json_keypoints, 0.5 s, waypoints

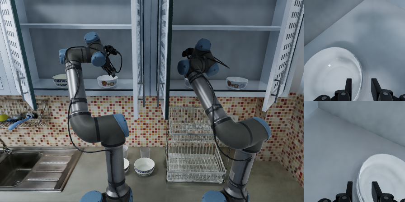R 558 -238 712, 70 10 -70, 36 -90 23, 31. L 555 263 717, 57 -22 -79, -60 -76 -23, 31. Camera -774 10 1057, 93 -1 -37, -1 -100 0
{"right": {"points": [473.7, -250.0, 796.6, 549.1, -214.6, 706.5, 567.5, -260.5, 718.2]}, "left": {"points": [486.2, 289.1, 812.0, 539.4, 243.5, 711.2, 570.5, 282.7, 723.0]}}

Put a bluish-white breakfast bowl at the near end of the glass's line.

{"right": {"points": [506.9, -247.3, 744.9, 582.2, -211.8, 654.7, 600.7, -257.9, 666.5]}, "left": {"points": [486.8, 289.9, 812.6, 540.3, 243.7, 712.3, 571.3, 282.7, 723.9]}}
